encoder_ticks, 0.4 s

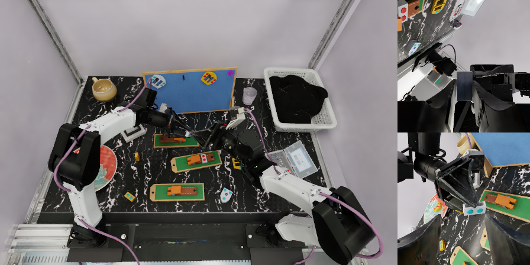R joints 33 73 31 36 -12 40, 301 -42 218, 71 70 -7, 50 -57 -65, 56. L joints -21 111 78 -23 59 -72, 333 3 175, -3 -90 -43, 53 -38 76, 20. Camera -124 -21 889, 54 -2 -84, 0 -100 2
2421,2875,2406,2463,1913,2503,56,1811,3311,2940,1784,2714,1230,20

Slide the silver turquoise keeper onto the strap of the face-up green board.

2426,2874,2412,2499,1911,2507,56,1842,3273,2952,1797,2776,1091,8
